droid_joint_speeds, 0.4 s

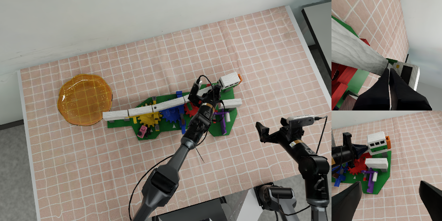R joints -16 49 -46 19 46 -16, 254 -317 259, 73 3 -69, -9 -99 -13, 90. L joints -47 142 -124 13 15 -104, 467 -212 125, 62 -61 -50, 35 -36 87, 0. Camera 167 97 1180, 25 -7 -97, -27 -96 0

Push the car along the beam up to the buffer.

[0.00, 0.00, 0.00, 0.00, 0.00, 0.00, 0.11, -0.03, 0.08, -0.18, 0.03, 0.06, -0.03, 1.00]
